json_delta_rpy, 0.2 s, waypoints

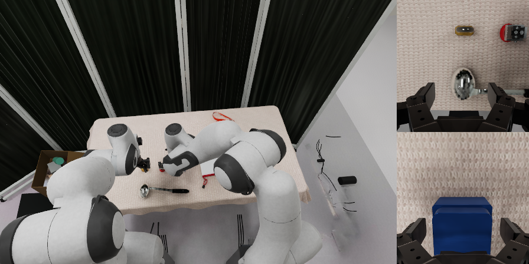R 448 114 31, 0 -1 -100, -99 -12 0, 85. L 358 293 152, -1 0 -100, 11 -99 0, 62. Camera -105 11 1156, 56 0 -83, 0 -100 0

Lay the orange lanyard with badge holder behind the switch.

{"right": {"position": {"x": 0.4, "y": -0.1, "z": 12.1}, "rotation": {"roll": 0.1, "pitch": 0.1, "yaw": 0.0}}, "left": {"position": {"x": 0.0, "y": 0.1, "z": 0.0}, "rotation": {"roll": 0.0, "pitch": -0.1, "yaw": 0.1}, "grip": 0.72}}
